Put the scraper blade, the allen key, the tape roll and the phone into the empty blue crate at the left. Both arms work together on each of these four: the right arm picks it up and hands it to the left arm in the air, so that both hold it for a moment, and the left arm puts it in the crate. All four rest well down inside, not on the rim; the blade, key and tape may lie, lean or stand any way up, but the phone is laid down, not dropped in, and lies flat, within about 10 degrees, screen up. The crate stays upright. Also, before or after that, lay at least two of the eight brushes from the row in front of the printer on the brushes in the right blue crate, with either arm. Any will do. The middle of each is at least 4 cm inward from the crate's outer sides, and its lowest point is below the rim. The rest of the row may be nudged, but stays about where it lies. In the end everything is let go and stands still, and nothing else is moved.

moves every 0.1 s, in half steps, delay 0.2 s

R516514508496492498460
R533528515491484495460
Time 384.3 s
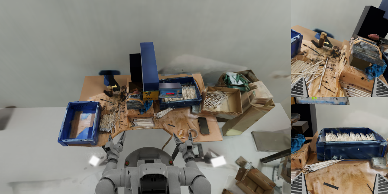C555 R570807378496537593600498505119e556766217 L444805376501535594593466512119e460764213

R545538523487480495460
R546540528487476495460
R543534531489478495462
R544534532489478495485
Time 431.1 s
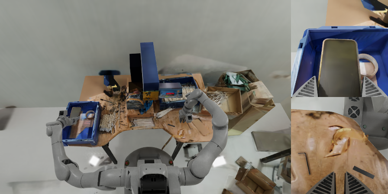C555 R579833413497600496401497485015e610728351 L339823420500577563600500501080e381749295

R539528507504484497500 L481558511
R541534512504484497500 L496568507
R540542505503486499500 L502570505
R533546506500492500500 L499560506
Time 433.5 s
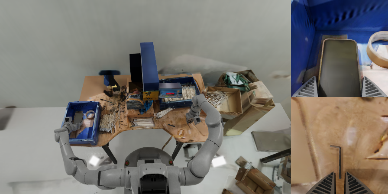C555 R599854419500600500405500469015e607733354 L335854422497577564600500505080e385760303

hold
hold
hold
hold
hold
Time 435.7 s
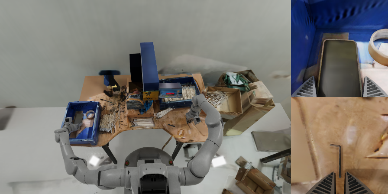C555 R599854420500600500405500469015e606732354 L335856422497577564600500504096e385761303

hold
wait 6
R501506498
R502512496
R503518495
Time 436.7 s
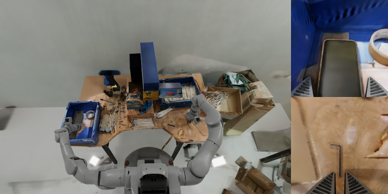C555 R599854420500600500405500469015e606733354 L335856422497577564600500504097e385761303

R504520493
R505516494
R505514496
R504512497
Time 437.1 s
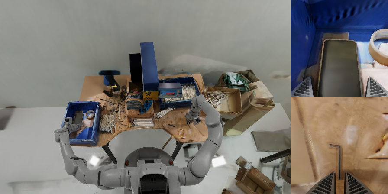C555 R599856420500600500405500469015e606734354 L335856422497577564600500504097e385761303

R502512496
R502510496
R502508496
R502508496
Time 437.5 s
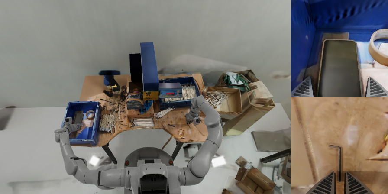C555 R599858420500600500405500469015e606735354 L335856422497577564600500504097e385761303

R502508496
R504508497e499494502
R503506499e499492502
hold
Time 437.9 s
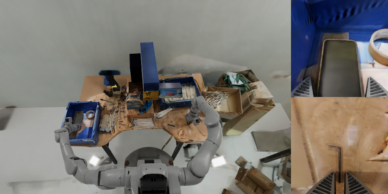C555 R599859419500600500405500469015e606735354 L335856422497577564600500504097e385761303

hold
hold
hold
R499502502502500501485
R499502502502500501485
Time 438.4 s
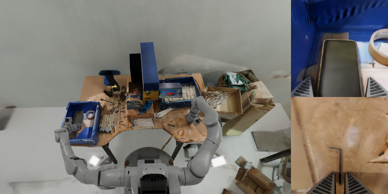C555 R600859419500600500405500469015e606734354 L335856422497577564600500504097e385761303

hold
hold
hold
hold
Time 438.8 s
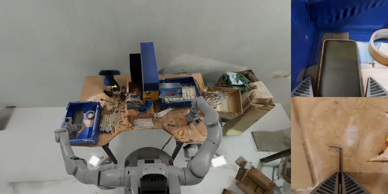C555 R599860419500600500405500469003e606734354 L335856422497577564600500504097e385760303

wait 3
R503490499 L500472500
R503480499 L501442498
R499472497 L498426495
R496472498 L497428492
R495472497499502502498 L499428493
R496480498 L500452496
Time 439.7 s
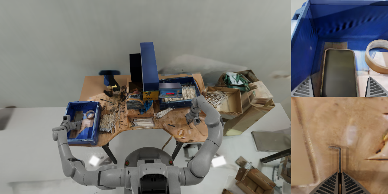C555 R599855419500600501405500469003e607732353 L335843422497576565600500504097e383757300

R487484500498504504498 L501452494
R476482499496506507498 L503438495
R468480501496508507498 L503426495
R477486502497506505498 L503452495
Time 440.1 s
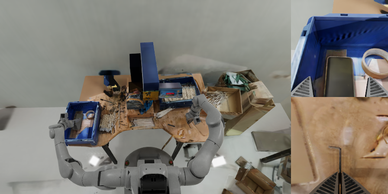C555 R597852419497600499404497472003e607730353 L335831421497576565600500504097e382753297

R479490501497506505498 L522460491499500497495
R471490499496506507498e489490508 L544456489498500495495
R465490498495508509498e488488510 L553452484496502494490
R481490506 L533474488497502496490
